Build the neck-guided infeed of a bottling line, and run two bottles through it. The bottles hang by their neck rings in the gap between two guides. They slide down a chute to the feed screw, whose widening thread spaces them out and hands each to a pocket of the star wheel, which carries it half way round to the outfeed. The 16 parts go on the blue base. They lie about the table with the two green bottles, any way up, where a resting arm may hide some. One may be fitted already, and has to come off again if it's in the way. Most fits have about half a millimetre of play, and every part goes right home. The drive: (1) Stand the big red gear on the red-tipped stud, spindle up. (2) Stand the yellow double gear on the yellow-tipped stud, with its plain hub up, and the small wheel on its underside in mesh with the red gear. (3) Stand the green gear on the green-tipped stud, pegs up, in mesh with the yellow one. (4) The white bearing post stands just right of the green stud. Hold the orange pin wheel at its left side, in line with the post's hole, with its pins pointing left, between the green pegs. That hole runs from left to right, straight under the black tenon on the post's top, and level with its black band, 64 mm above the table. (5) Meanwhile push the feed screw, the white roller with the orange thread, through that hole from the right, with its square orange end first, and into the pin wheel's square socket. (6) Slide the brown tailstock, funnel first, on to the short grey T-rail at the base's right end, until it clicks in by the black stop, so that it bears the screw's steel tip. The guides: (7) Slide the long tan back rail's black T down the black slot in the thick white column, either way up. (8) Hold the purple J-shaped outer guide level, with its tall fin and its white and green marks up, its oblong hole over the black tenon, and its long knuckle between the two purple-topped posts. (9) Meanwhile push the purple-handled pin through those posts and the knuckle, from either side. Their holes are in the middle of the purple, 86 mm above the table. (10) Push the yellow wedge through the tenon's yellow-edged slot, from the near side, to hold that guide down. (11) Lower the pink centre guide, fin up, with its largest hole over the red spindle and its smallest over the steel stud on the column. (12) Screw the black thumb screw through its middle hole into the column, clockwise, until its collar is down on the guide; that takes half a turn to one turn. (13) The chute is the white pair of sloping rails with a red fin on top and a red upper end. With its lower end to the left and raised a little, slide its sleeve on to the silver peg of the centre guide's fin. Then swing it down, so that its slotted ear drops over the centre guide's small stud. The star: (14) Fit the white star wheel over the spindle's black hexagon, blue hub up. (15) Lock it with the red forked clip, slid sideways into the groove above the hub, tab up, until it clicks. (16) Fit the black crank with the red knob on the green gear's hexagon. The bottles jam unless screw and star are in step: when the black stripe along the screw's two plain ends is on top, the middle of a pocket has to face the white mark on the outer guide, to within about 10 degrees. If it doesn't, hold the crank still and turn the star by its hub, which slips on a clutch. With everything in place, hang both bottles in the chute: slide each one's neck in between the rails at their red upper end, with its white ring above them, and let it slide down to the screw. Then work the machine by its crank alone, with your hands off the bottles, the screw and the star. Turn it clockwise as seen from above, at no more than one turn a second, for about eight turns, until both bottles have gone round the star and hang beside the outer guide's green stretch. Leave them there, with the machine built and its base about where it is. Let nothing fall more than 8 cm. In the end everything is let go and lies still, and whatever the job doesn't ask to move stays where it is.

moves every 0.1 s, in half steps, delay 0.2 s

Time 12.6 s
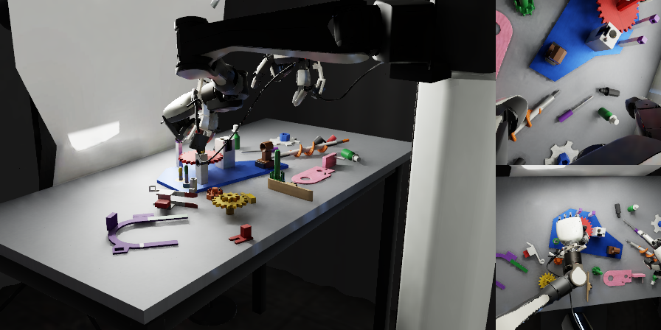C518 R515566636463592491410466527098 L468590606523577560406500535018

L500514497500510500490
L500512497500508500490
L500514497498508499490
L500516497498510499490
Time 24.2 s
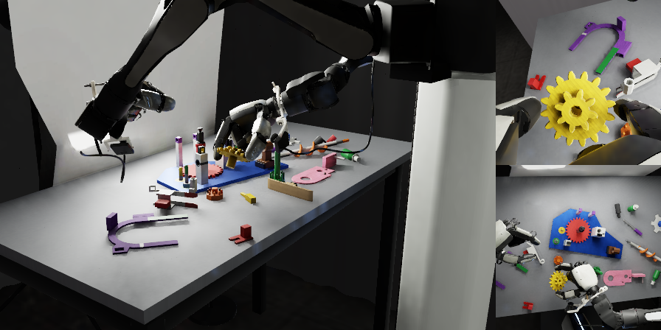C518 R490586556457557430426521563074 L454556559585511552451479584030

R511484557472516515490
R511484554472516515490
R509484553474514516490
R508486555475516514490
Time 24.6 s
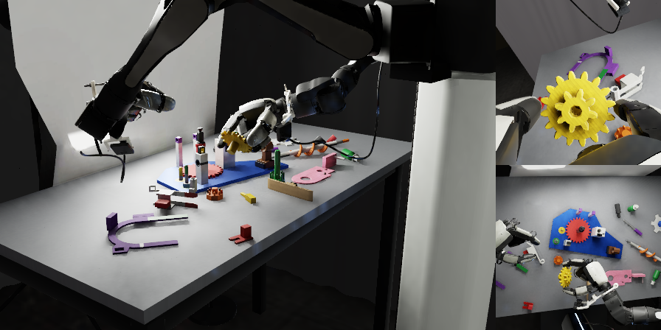C518 R491581564444533424429528565074 L454556559585511552451479584030

R509486553475516514490
R510486549472514515490
R508484547471514516490 L517500517502500501500
R508484547474516516490 L532500535505500503500
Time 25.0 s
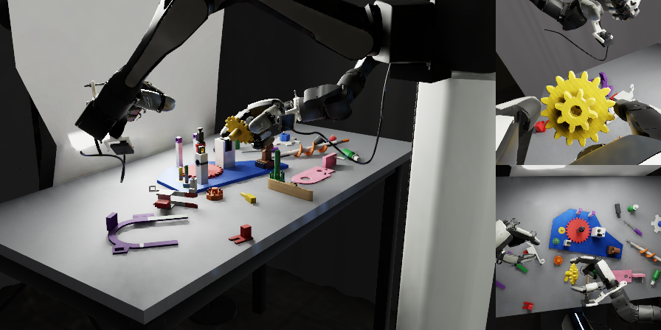C518 R493576571435509425431535564074 L454556559585511552451479584030

R506486543478514514490 L550498547508504503500
R505488535480510511490 L557498550510506503500
R505488531483510510490 L559498552510506503500
R505486528482510512490 L561500553510506503500
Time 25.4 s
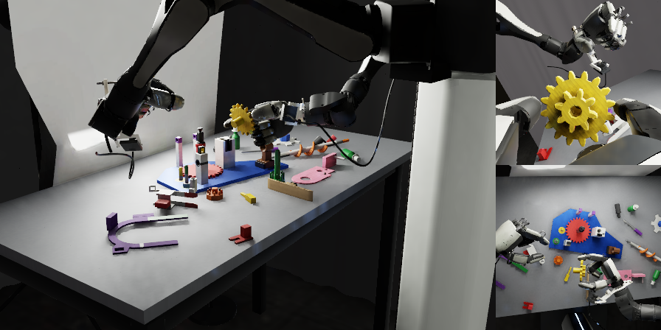C518 R494572579428484432433541561074 L461556567584512552452473584030

R505484528479510512490 L561500553512506504500
R503486524480508511490 L557498548512506504500
R505482531478510514490 L555498546510506503500
R508478537475512514490 L549498545509506504500
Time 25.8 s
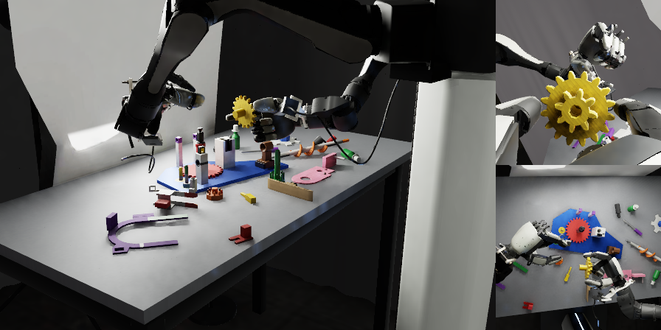C518 R495569583426470440433545560074 L470556575585512551456465583030

R505486528484508508490 L535498530506504502500
R503486527487508508490 L527498524504502501500
R502482531486508510490 L525498523504502501500
R503486527491508506490 L521496519
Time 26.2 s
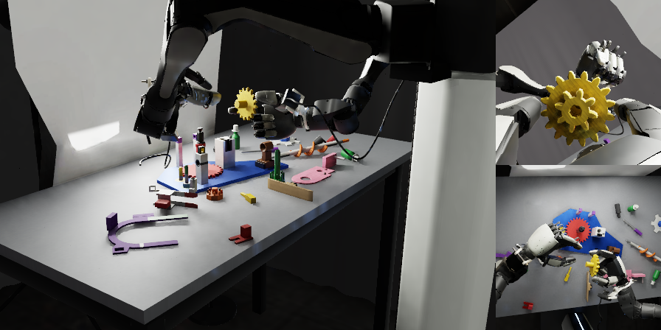C518 R496565589426454451433549556074 L479556583586513549459459582030

R504490522494506505490 L520498517503502500500
R504488522491506506490 L517498517
R503492517495504504490 L514498512503500500500
R501490513496504502490 L512498511
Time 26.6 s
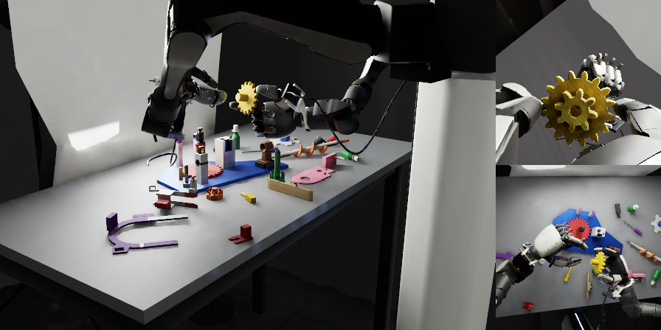C518 R497563593426448458433550555074 L481556586586512549460458581030

R501488513495504504490 L512498511502502501500
R499488512495502504490 L510498510
R500488510498502503490 L510500507
R500488510498502503490 L510500507
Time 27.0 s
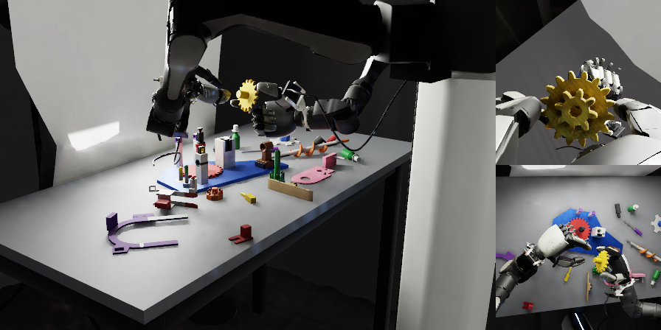C518 R497562595426445461434552554074 L483555588586512549460456581030

R500490510 L508498506
R500490510498502503490 L508498506
R500492507 L505500503
R499494504 L505500503
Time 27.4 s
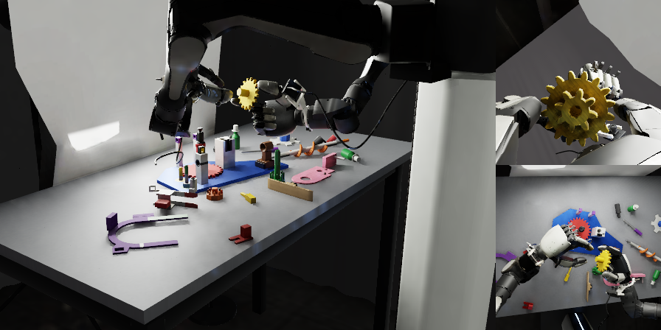C518 R497561596426444463434552554074 L484555589586512549461456581030

R498494503 L503500502
R498494503
R499494502
R500496503
hold
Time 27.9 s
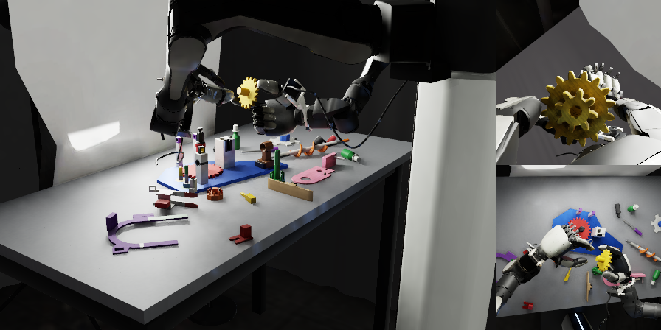C518 R497560597426443464433552554074 L485555589587512549461456581030

hold
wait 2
L514502508503500500500
L526504516
L524502512
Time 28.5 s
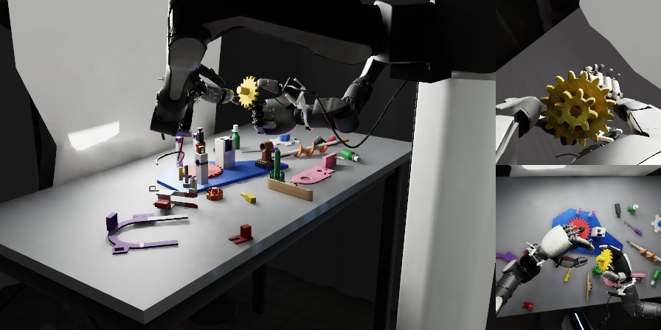C518 R497560597426443464433551554074 L485555589586512549461456581030

L522500511
L519502511
L516500509
L514502508
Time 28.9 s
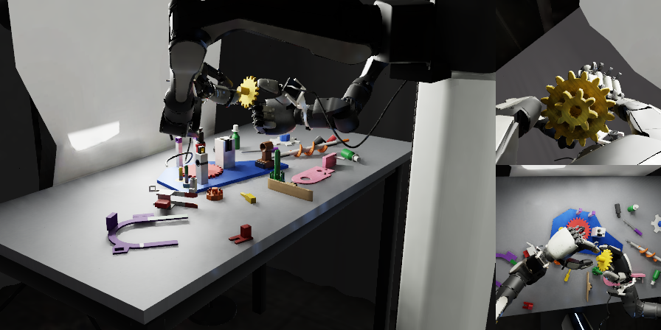C518 R497560597426443464433551554074 L490556592587512549461455580030

L514500508
L511500505
L511500505
L508502506
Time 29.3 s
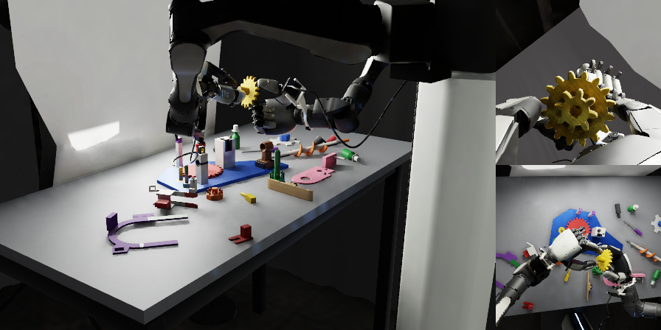C518 R497560597426443464433551554074 L492556593587512549461455580030

L508500506
L508500506
L507500505
L505500503
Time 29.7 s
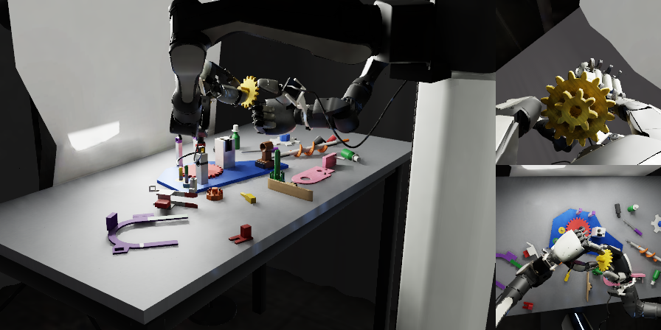C518 R497560597426443464433551554074 L494556594587512549461455580030

L503500502501500498467
L500500500501500498467
L500500500500500500482
R498500499500500500460 L498500499500500500488
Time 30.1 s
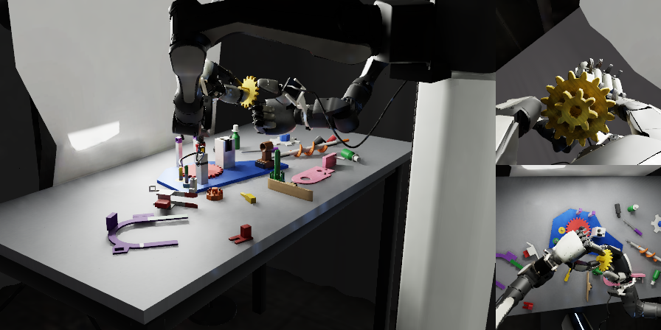C518 R497560597426443464433551554073 L495557595587511548461455580019

R498500499500500500460 L498500499500500500488
R498500499500500500460 L498500499500500500488
hold
hold
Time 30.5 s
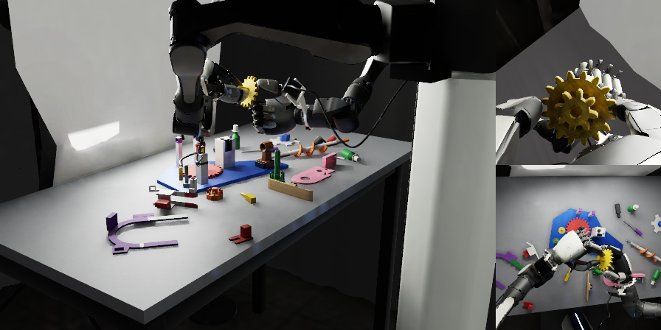C518 R497560597426443464433551554071 L495556595587511548461455580016

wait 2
R500500500500500500519
R500500500500500500519
R502500501500500500514
R502502501500500500509
R500502500500500500506
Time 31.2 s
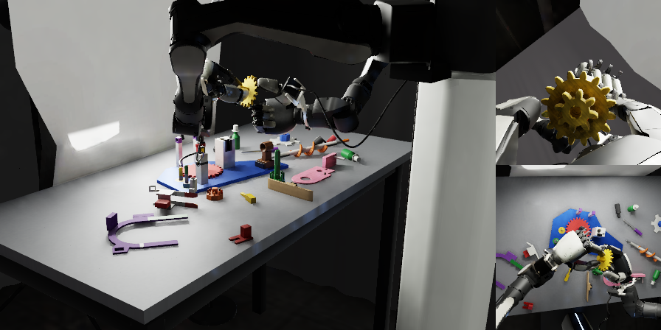C518 R497560597427443464433551554075 L495556595587511548461455580016

R500502500501500498505
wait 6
R519516508
R534532517
R549544525509498494500
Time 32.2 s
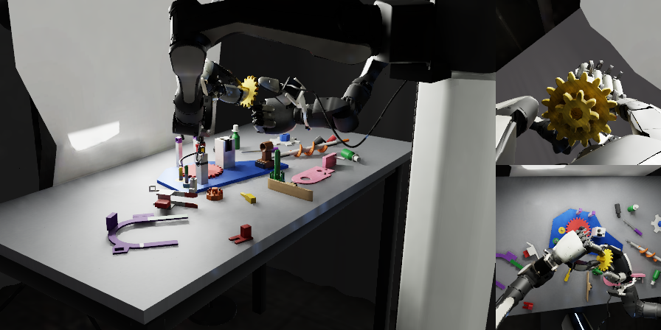C518 R498559597427442464433551554079 L495556595587511548461455581016

R554548528515496489500
R550538540526496484500 L474510499496500512490
R547530551535494478500 L450520494490502525490
R540514560538494478500 L437524495486502534490
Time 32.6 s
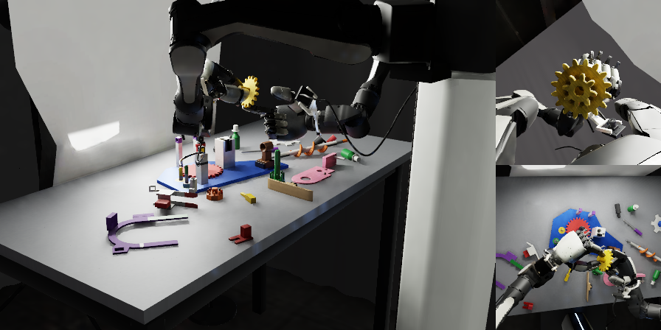C518 R506566600426447459433550555079 L495557595587512548462455581016

R536502567538496478500 L436520497483504537490
R533496568539496479500 L443518497482506539490
R531494566540496482500 L446520496484504540490
R529494562538494481500 L449518496485504538490
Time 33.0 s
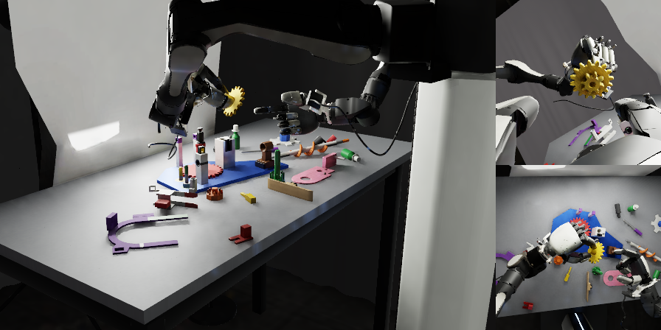C518 R513570608423469445437546562079 L485562594584535542474457586016

R526492560538494481500 L452518495483504537490
R526490557538496481500 L455518498482506539490
R526490557538496481500 L458518500483506537490
R525490555537494482500 L457518502485506538490
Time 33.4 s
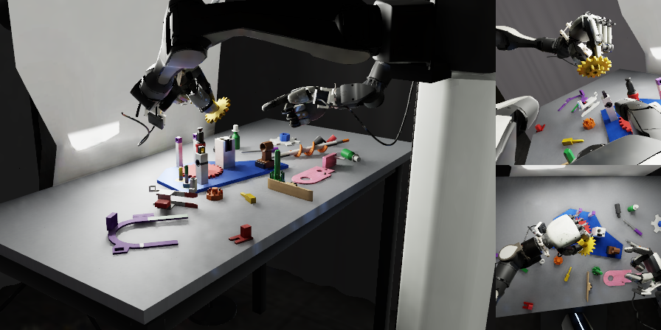C518 R518571617423495436439538569079 L477566593573559534488463592016

R525490555537494482500 L456518500484506540490
R526492557538496481500 L456518500484506540490
R526490560538496481500 L456518500485506538490
R524490559537496482500 L454520499483506537490
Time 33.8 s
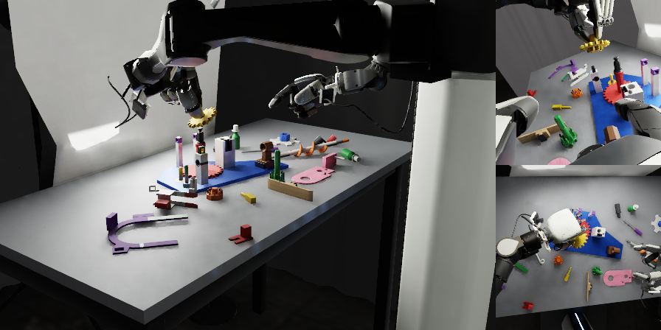C518 R522572625429522434440529574079 L468570592556579523501472596016

R524490556537496482500 L451520500482508539490
R525490555534496483500 L458534500482508539490
R527490556534496483500 L464548499482506539490
R527492558535496481500 L484558498488506528490
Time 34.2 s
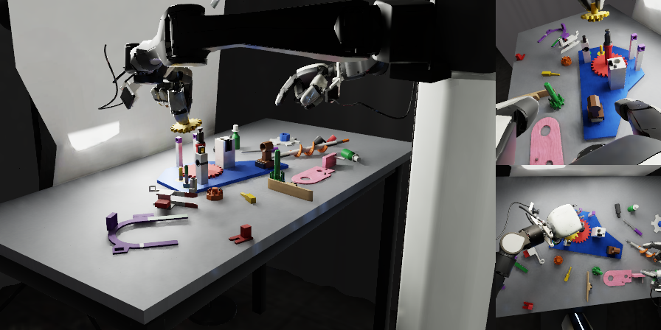C518 R527572633437547439439519577079 L459574592535593510510485598016

R527492556534496483500 L497560500493504517490
R517488539519498491500 L504540501495500507490
R516490536515500493500 L504530501
R518498537520498489500 L502528504
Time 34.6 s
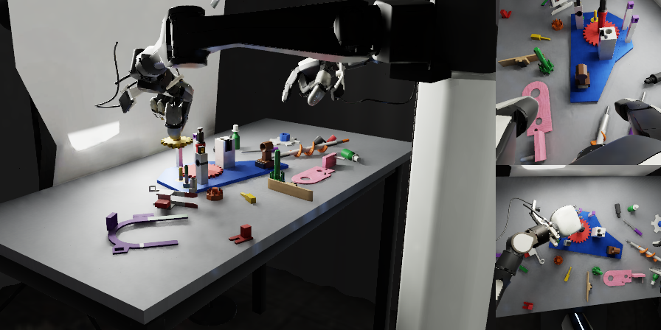C518 R532572642447569450437508577079 L456585591518598502515496599016

R515498530516498492500 L504526501
R512494525511500495500 L503522500
R511496523511498495500 L500518500
R509498521508500496500 L500516500
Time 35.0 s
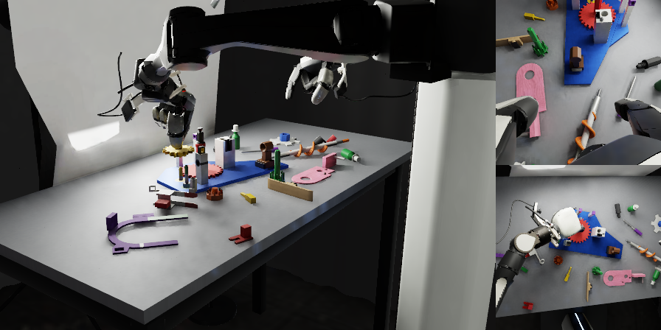C518 R535572647452576456436504577079 L457589591518598502515495599016

R508498520508500496500 L500514500
R507498517508500496500 L500514500
R505498513 L499510502
R505498511503500500500 L502510501
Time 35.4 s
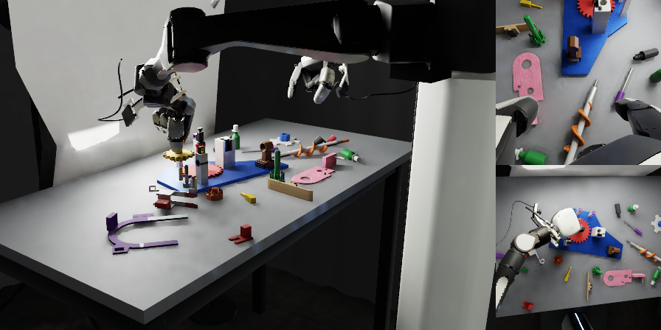C518 R537572650455580460435502576079 L456592591518598502515495599016

R506498512504500498500 L502508501501502498490
R506500512505500496500 L503508500
R506500512 L500508500
R501498508 L500504500
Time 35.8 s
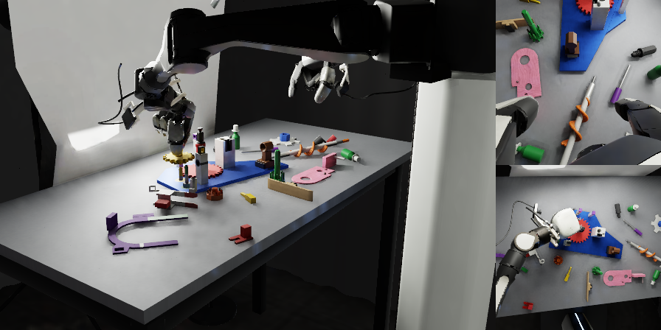C518 R537572651457581461435501576079 L456593592519598502515495599016

R503498507
R502498504
R502500504
hold
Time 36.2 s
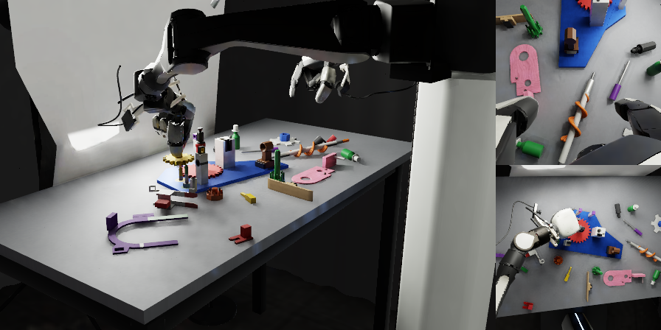C518 R538572652457582462435501576079 L456594591519598502515495599016

hold
L506506502
L508510503
L510510503
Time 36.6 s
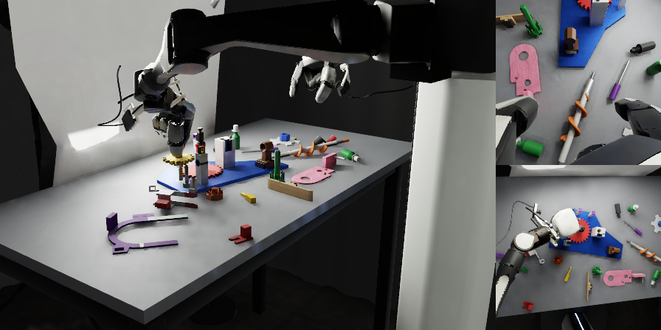C518 R538572653457582462435501576079 L456594592519598502515495599016

L506512502
L502514501
L498514499
L497514498
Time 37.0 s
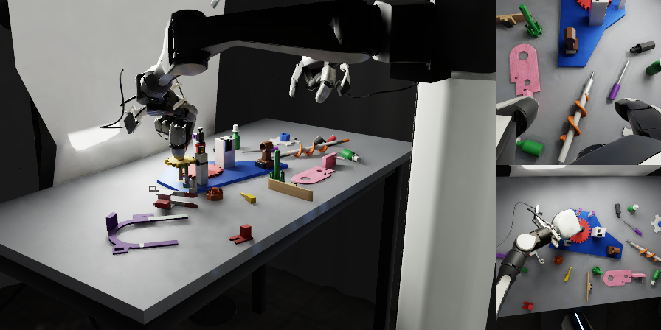C518 R538572653457582462435501576079 L458597592519598502516494599016

L500514497
L501512498
L500514497497510500490
L500516497497520500490
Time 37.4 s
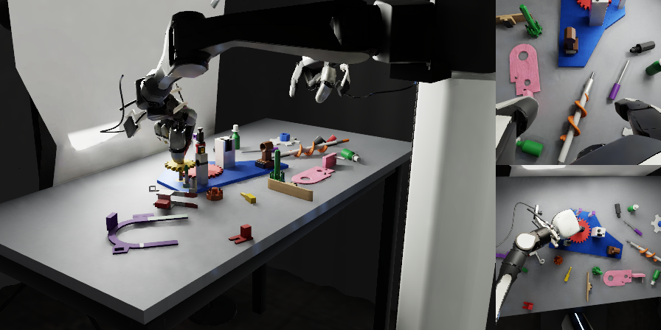C518 R538572653457582462435501576079 L457598592519598503516494599016

L500516497499522502490
L500518497499520502490
L500518497500518500490
L500516497500514500490
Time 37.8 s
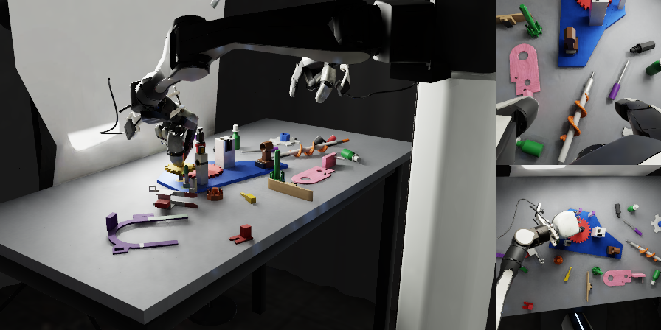C518 R538572653457582462435501576079 L457601592518598500527495596016

L500516497498508499490
L500516497498506499490
L501514498
L500508497
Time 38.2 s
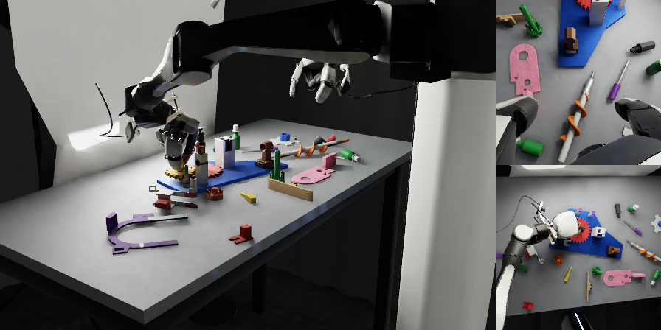C518 R538572653457582462435501576079 L457603592519598499535494594016

L500504497
hold
hold
L500502497500500500517
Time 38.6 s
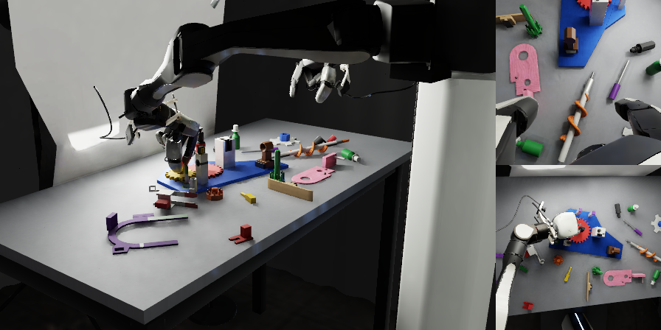C518 R538572653457582462435501576079 L457605592519598499536494593016

L498502499500500500517
L500502500500500500512
L500500500500500500507
L500500500500500500506
L500500500500500500505
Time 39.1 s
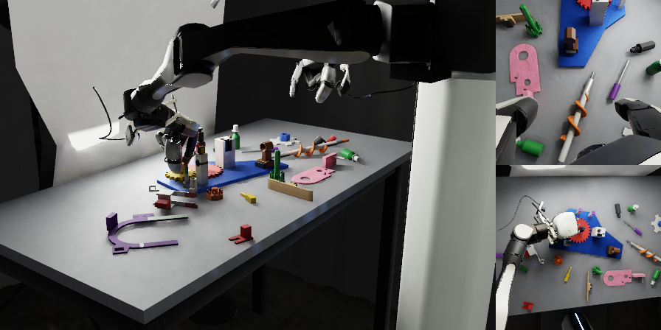C518 R538572653457582462435501576079 L457605592519598499536494593021

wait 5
L497476500
L493452503
L491430506506500502500
L488424504510500503500
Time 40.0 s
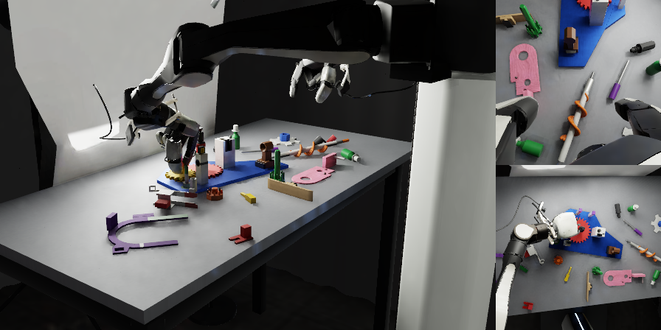C518 R538572653457582462435501576079 L457603591519598497536496593022

L520420499514506498505
L552418500516510494505
L574444499510504485506
L579472499503494478505
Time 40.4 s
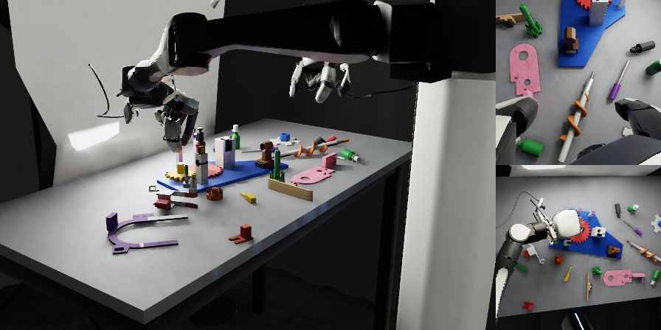C518 R538572653457582462435501576079 L459589592520598504538489592022

L567490499498492479505
L566494497496488475505
L569494500492482470505
L570496498489480468505
